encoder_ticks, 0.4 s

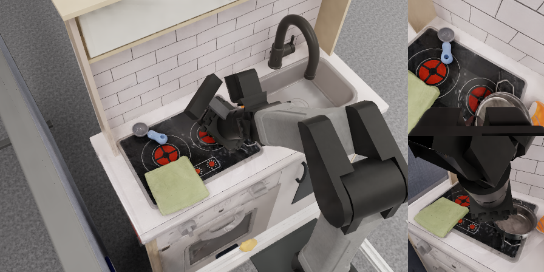R joints -10 94 46 -4 -18 -36, 366 -35 89, 62 20 -76, 48 -86 16, 4. Camera -61 264 893, 47 -28 -83, -51 -86 0
1938,3118,2571,1998,1846,1640,4

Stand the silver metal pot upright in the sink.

1936,3062,2593,1956,1852,1668,0
